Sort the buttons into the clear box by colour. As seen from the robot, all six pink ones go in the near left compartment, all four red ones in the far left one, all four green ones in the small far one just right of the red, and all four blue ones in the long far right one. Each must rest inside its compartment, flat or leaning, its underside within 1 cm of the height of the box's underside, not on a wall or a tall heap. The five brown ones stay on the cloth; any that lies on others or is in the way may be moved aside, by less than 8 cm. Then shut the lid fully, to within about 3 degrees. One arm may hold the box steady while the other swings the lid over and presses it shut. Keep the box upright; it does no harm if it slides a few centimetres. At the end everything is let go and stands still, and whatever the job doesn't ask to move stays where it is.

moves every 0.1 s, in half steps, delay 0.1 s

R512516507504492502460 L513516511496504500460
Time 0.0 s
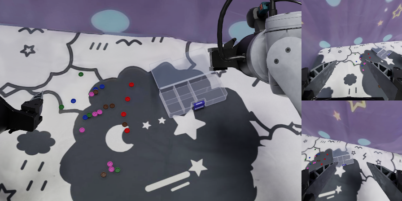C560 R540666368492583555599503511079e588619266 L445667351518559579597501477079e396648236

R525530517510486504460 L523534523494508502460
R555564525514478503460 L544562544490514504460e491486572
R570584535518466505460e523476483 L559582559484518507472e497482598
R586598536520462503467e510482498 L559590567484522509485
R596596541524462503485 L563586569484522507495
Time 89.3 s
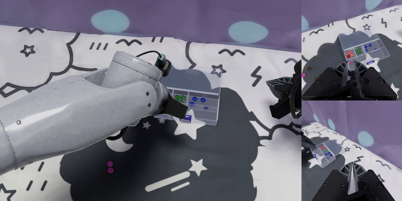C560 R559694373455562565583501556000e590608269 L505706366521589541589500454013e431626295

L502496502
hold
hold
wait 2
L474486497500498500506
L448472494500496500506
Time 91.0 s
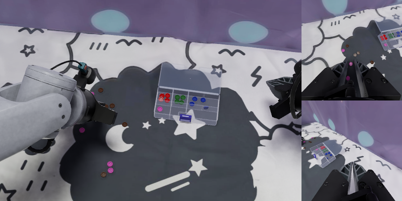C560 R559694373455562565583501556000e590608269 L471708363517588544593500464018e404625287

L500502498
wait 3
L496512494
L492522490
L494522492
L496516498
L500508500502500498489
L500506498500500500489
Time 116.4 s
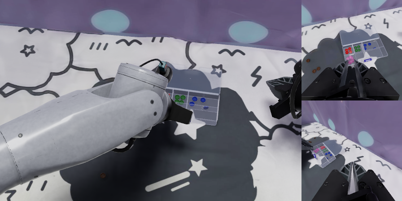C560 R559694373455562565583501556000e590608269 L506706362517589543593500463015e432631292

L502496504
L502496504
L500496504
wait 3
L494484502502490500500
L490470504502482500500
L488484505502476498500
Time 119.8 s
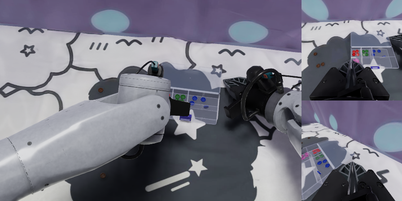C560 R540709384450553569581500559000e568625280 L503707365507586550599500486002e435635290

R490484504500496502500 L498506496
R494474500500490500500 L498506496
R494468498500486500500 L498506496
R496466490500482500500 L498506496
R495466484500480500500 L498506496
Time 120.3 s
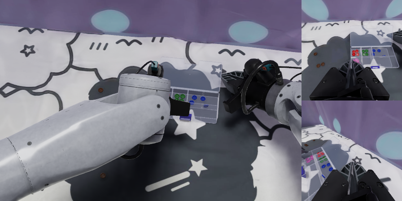C560 R538705384445553565576500565000e568623281 L503707365507586550599500486002e435635290

R497470476502478500500 L498506496
R496474468502474500500 L498506496
R496482466500484500500 L500506496
R499486470 L500506496
R499492470 L498506496
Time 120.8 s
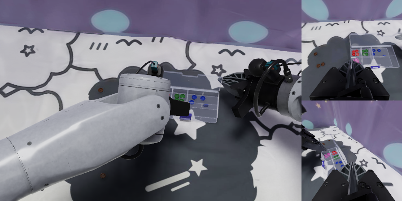C560 R536699377434552555564500577000e573619281 L502707365507586550599500486002e435635290

R501496474 L498506496
R501500480 L498504496498500500514
R501500484 L498502496498500500513
R501500486 L498484494500500500509
R499502486500504498500 L500462496
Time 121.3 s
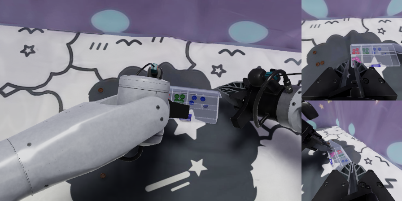C560 R535698372434552554564500577000e580615277 L502708364507587549599500485013e434635289

R497504484492510490500 L480454491
R493504480483512483500 L455452486
R489498480487512487500 L429456487500500500510
R489498478494512492500 L421458488500500500510
R491508474496514496500 L418462494502498500518
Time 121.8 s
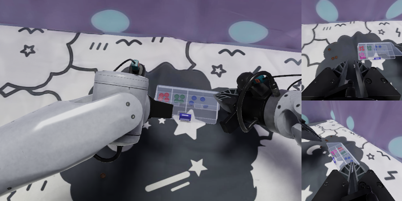C560 R533700368445563556571500570000e585610275 L492699360507587548599500485020e422634288

R491512476498514498500 L422466494502498500513
R491516476498508500500 L438474497502500500519e447498476
R491516476 L454480500502500498514e463500480
R495514484 L478488501502498498508
R497514488 L494490504
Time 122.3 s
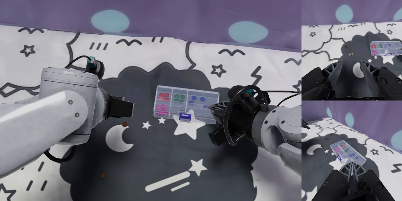C560 R530703363450564559577501564000e587610272 L476694358507587549599501485046e408633283

R500512492 L502490504
R500510496 L502492506
R500508498 L502492506
R502508496 L502492506
R502508494 L502492504
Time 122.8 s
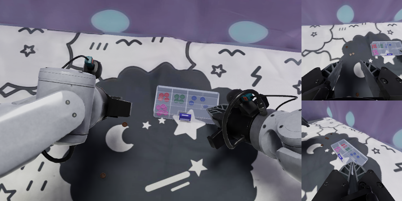C560 R530704363450563559577500564000e587611272 L476694358507587549599500485047e407633283

R502508494 L500494502
R502508494
R502508494
R502506494
R502506494
R504492494
R506478492
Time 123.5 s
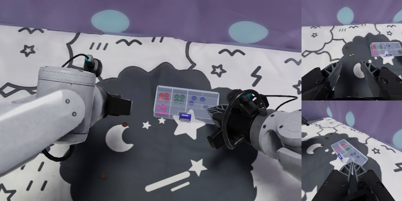C560 R529704362450563559577501564000e588610271 L476693358507587549599500485047e407633283

R525458485500500498520
R543440480502500500520
R563440475502502500529
R571444473502502500517
R559460477502502500520
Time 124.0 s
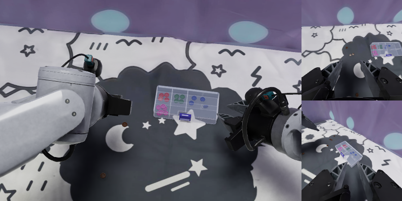C560 R537693356450564558576501565030e595604264 L476693358507587549599500485047e407633283

R543472486500502498513
R522486493500500500507
R508490500
R502496500
hold
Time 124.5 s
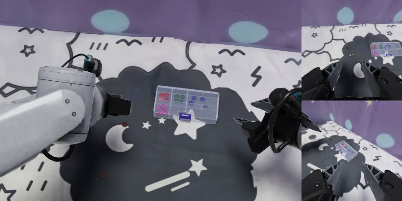C560 R544689354450564558576501565046e599600258 L476693358507587549599500485047e407633283

hold
hold
hold
hold
hold
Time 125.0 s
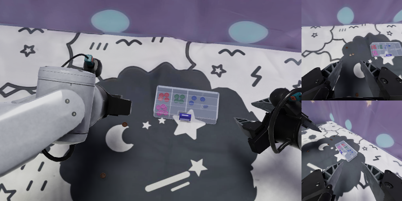C560 R544689354450564558576501565046e599600258 L476693358507587549599500485047e407633283

hold
hold
hold
hold
hold
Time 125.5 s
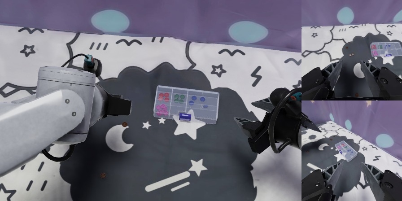C560 R544688354450564559576500565046e599600258 L476693358507587549599500485047e407633283

hold
hold
hold
hold
hold
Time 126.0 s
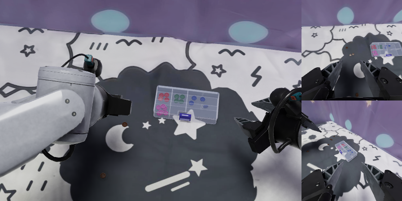C560 R544688354450564559576500565046e599600258 L476693358507587549599500485047e407633283

done
